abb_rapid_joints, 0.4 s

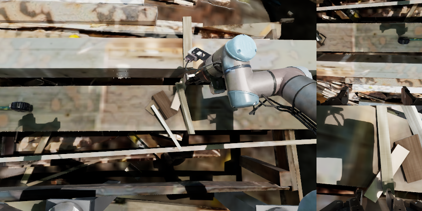R joints 99 -62 108 -140 -73 -2, 547 -78 763, 3 30 -95, -23 93 29, 44. L joints 73 -126 111 -102 -83 -16, 371 446 1173, 48 -1 -88, -2 100 -2, 88. Camera 261 47 1548, 23 2 -97, 2 -100 -1
T_ROB_R: MoveAbsJ [99.4,-61.6,108.0,-140.2,-72.7,-2.1], vmax, fine, tool0;
T_ROB_R: g_MoveTo 44.4;
T_ROB_L: MoveAbsJ [72.9,-126.4,111.4,-102.1,-82.6,-15.9], vmax, fine, tool0;
T_ROB_L: g_MoveTo 87.6;

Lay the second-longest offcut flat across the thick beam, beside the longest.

T_ROB_R: MoveAbsJ [97.8,-70.5,129.6,-154.3,-66.1,-7.8], vmax, fine, tool0;
T_ROB_R: g_MoveTo 43.6;
